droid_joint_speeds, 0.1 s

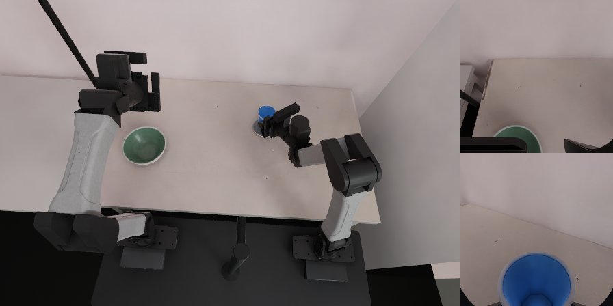R joints 18 114 45 56 -17 -3, 458 -95 46, 80 56 -20, 57 -82 -1, 56. L joints 1 74 82 -49 0 0, 336 291 272, 76 0 -65, 0 -100 0, 74. Camera -119 26 869, 46 1 -89, 6 -100 2

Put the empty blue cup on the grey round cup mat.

[0.01, 0.00, 0.00, 0.02, 0.00, -0.02, 0.28, 0.00, 0.00, 0.00, 0.00, 0.00, 0.00, 0.01]
